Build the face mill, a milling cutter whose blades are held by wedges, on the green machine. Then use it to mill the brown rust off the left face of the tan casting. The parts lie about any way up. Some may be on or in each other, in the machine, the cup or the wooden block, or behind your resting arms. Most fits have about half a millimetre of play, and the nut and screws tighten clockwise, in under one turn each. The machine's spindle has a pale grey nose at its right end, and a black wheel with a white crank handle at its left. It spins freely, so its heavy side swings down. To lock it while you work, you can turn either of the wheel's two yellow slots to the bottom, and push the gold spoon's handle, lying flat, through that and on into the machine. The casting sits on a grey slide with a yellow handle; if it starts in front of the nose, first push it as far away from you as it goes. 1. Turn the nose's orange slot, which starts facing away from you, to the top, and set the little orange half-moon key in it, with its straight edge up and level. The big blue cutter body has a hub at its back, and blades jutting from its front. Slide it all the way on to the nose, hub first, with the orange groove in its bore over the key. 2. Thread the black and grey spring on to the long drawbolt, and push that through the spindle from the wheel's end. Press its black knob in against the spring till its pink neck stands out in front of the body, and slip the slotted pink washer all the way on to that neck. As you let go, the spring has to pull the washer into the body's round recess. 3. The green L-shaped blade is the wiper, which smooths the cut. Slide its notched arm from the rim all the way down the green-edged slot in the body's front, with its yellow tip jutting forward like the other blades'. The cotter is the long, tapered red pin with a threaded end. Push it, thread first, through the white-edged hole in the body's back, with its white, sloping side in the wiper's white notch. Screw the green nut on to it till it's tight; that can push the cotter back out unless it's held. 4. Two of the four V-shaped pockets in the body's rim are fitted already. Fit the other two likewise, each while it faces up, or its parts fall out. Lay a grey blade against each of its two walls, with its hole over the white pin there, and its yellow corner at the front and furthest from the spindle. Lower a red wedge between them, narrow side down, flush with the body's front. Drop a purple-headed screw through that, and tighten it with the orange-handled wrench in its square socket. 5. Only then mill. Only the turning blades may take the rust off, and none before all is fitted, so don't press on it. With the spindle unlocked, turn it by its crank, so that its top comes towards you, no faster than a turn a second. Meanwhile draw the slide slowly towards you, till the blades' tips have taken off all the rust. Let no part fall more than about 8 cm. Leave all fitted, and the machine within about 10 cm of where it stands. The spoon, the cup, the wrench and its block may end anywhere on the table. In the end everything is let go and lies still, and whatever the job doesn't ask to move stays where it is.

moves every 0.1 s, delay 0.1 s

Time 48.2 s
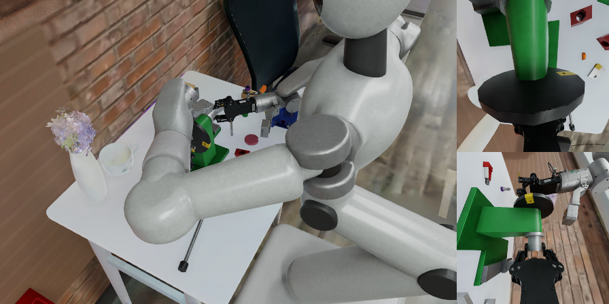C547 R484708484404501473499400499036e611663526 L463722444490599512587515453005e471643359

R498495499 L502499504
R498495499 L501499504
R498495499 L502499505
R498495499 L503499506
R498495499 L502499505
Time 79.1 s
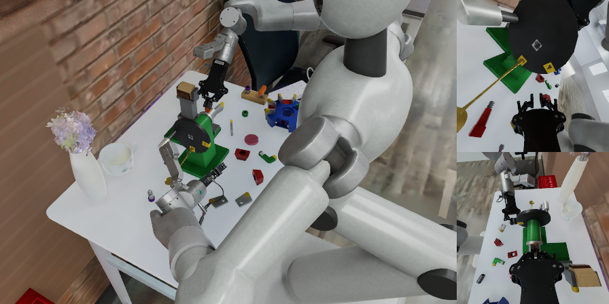C547 R483699480469570436411503546005e583651533 L491727445532548582576436508016e491658325

L510500517500504517500
L510500516500505517500
L510500517500505517500
L509500517500505518500
L510499517500505517500
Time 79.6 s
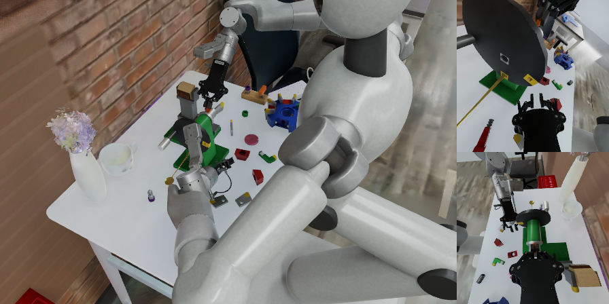C547 R483699480469570436411503546005e583651533 L494727452522557580592461503016e490659327

L510500516499504517500e500512509
L510500516499505517500e501513510
L510499517500505516500
L508500517500504517500
L511501516500504517500
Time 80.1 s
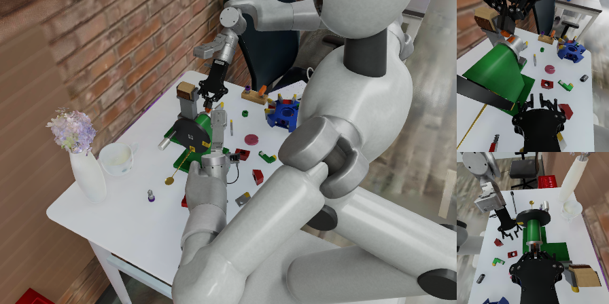C547 R483699480469570436411503546005e583651533 L498728461506563577600496495016e489664334

L511500516500505517500
L510500515500505516500
L507500510500503510500
L507500508499502508500
L504501509499502509500
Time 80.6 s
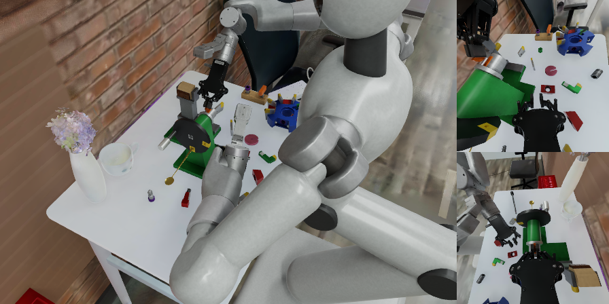C547 R483699480469570436411503546005e583651533 L501728466496564577598519489016e487668340

L506500510500503508500
L504501507500502507500
L502501504500501505500
L502501504500501505500
L502501505500501506500
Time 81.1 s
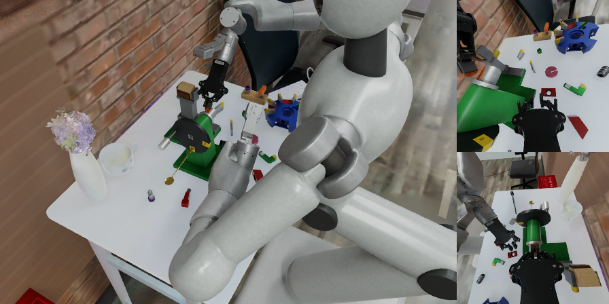C547 R483699480469570436411503546005e583651533 L503728470490563577594532486016e487671345

L503501506499502506500
L502501504499501505500
L499501502e503504502
hold
hold
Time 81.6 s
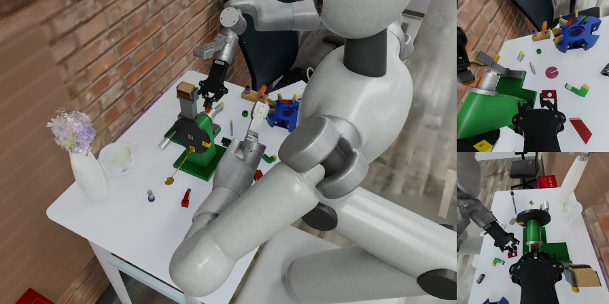C547 R483699480469570436411503546005e583651533 L504728472487562577591538485016e487672347

hold
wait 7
R499501500500501499495
R499502500
R500503500
R500504500
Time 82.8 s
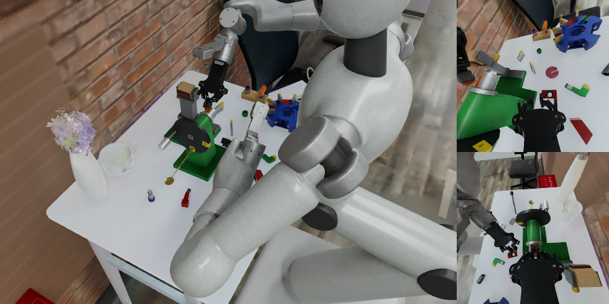C547 R483699480469571436412504547005e583651533 L504728472487562577591538485016e487672347

R500505500
R500504500
R500504500
R500504500e500494502
R500505500e500494502
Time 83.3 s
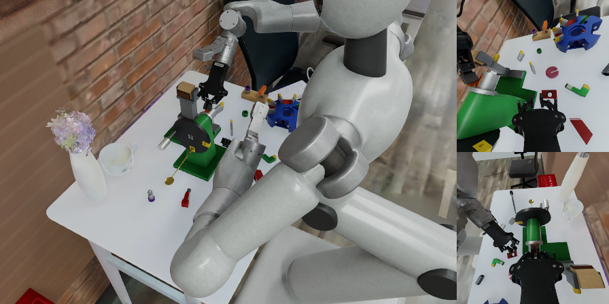C547 R482701480469570436412504547005e583652533 L504728472487562577591538485016e487672347

R500500500
hold
R501500500
hold
R502500500500500501495
R503501499
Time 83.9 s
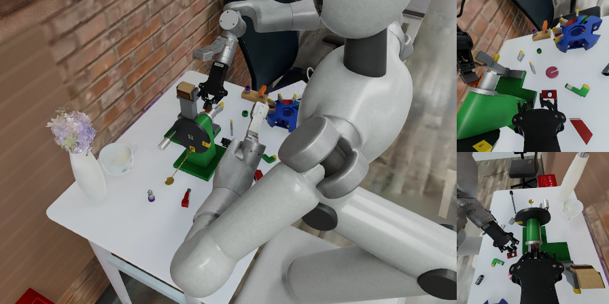C547 R482701480469570436412504547005e583650533 L504728472487562577591538485016e487672347

R504501499
R503501499
R503500499
R502500499
hold
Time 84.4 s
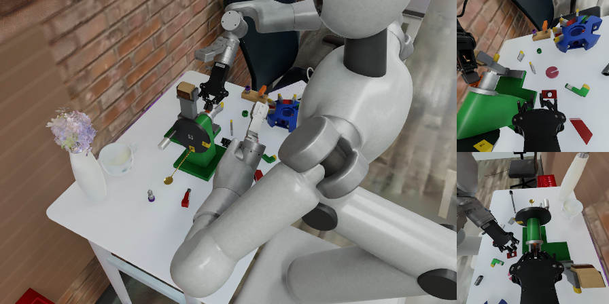C547 R483701480468570436412503547005e584650534 L504728472487562577591538485016e487672347

R501500499
R500500500
hold
R499500500e498494501
R498500500e497494502
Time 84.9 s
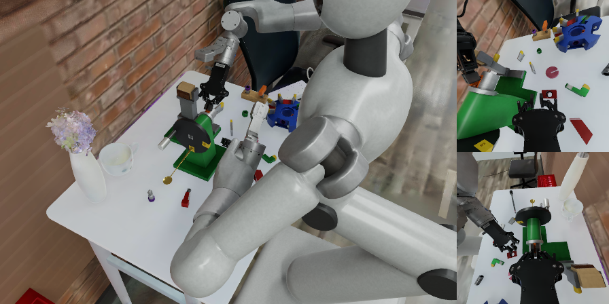C547 R483701480469570436412503547005e584650534 L504728472487562577591538485016e487672347

R498500502
R498500502
hold
hold
hold
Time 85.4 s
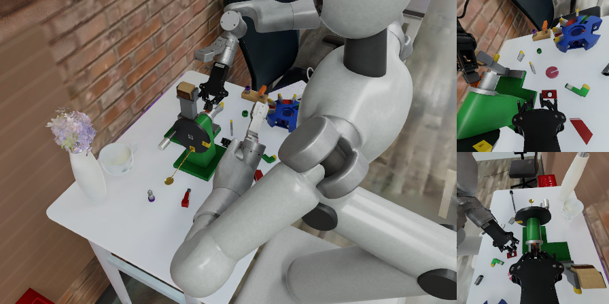C547 R483702480469570436412504547005e583649534 L504728472487562577591538485016e487672347

R500500500
hold
R501500499
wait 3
Re501495502
Re500495501
hold
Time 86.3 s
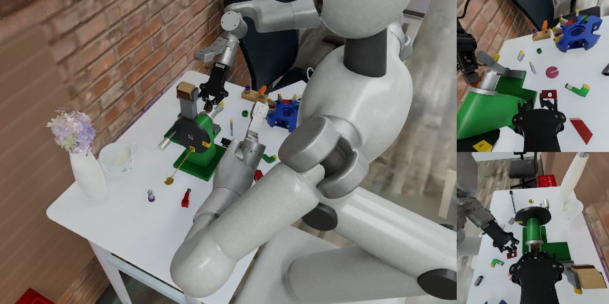C547 R483702480469570436412503547005e583648534 L504728472487562577591538485016e487672347

hold
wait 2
R501501500
R500502500
R500504500
R500505500
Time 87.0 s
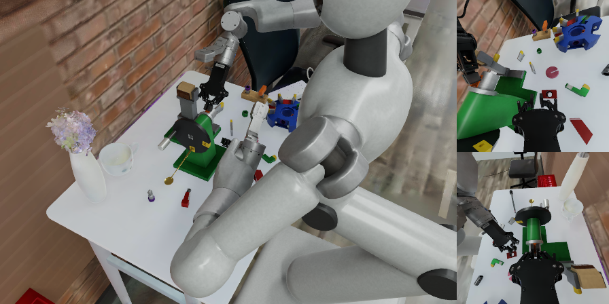C547 R483702480469570436412503547005e583648534 L503728472487562577591538485016e487672347

R500504500
R500502500
R500500500
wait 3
R500500500500500500514
R500500500500500500508
R500500500500500500505
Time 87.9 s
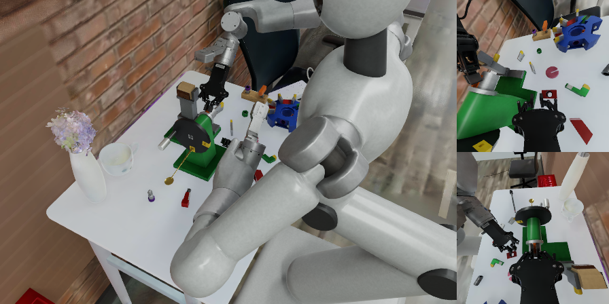C547 R483702480469570436412503547013e583648534 L503728472487562577591538485016e487672347

hold
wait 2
R502496505
R504491509
R506483517
R508476520
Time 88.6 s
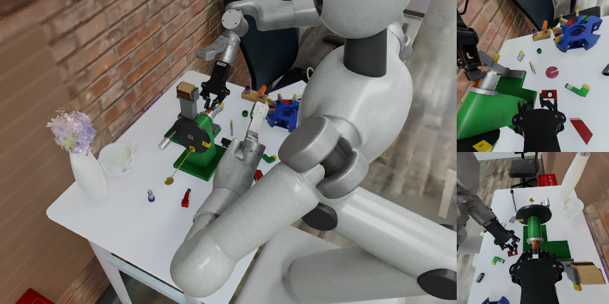C547 R485700483470570436411504546013e585646535 L503728472487562577591538485016e487672347

R504483514
R500492505
R500497500
R500498500
R500498500
R500498500
R499498500
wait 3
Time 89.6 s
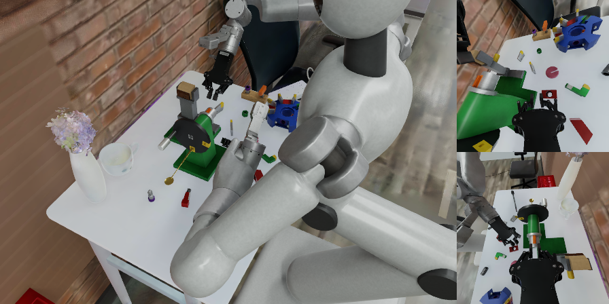C547 R486695487469570436412503547013e588644536 L503728472487562577591538485016e487672347

hold
R512505505503500499536
R524511509505501497536
R531515512507502496525
R533516513508502495507
R534516513507502495500
